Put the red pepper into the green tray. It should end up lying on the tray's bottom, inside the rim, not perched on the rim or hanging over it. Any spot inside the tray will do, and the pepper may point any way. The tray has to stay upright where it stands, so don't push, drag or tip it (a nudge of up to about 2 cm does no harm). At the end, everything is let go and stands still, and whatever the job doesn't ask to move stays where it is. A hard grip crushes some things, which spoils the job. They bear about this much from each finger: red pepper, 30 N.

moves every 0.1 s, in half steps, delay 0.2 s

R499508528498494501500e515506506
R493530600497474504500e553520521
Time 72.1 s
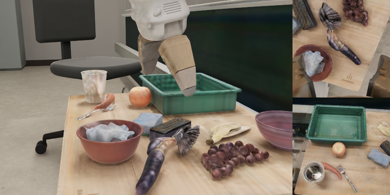C514 R512528388512598516451492587148e428406349

R475556698497450506500e602540549
R448570772495432507500e637558580
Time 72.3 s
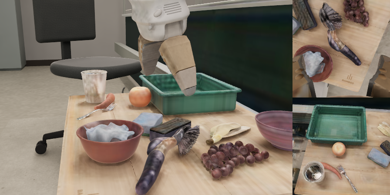C514 R512529392511598515448493585148e431407350

R408568816498420505500e651572609
R432540697502452504500e590546574
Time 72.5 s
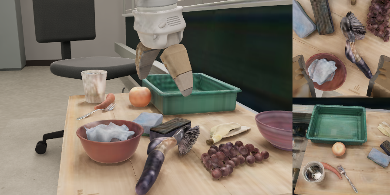C514 R509535414507599515432494573148e441411356

R408530691503452501500e582548588
R372528734503438494500e594564619
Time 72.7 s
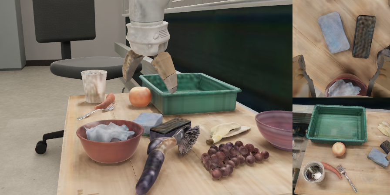C514 R501541442501599515417493555148e455418366

R389518681507454501500e569548594
R396510636507464501500e548540583
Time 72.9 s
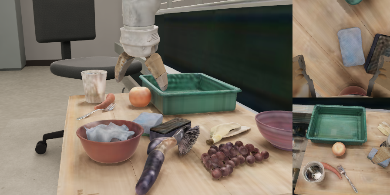C514 R493543461501599516408495539148e462422374

R390506637507464496500e545544592
R392500620507468501500e538538582
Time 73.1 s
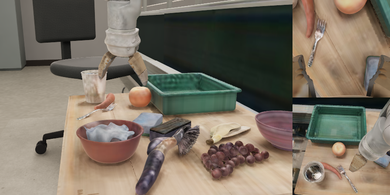C514 R482545479499598518403494525148e470428385

R455500543503488501500e513516532
R490502507
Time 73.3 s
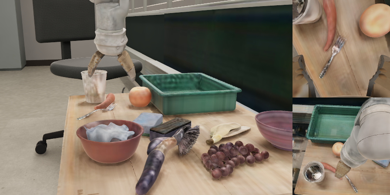C514 R470545493497598521401495512148e473431392

R498502501
hold
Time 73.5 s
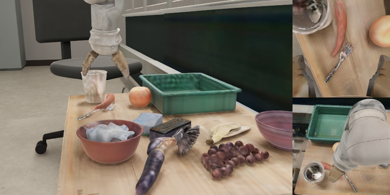C514 R467545496496598521401494509148e475433395

hold
hold
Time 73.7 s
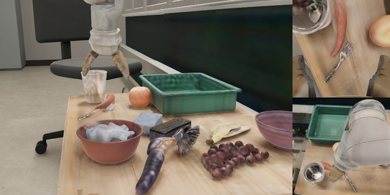C514 R467545496496598521401494509148e475433395

R498508505504500498460
R498518508510498497460
R495522507510498497460
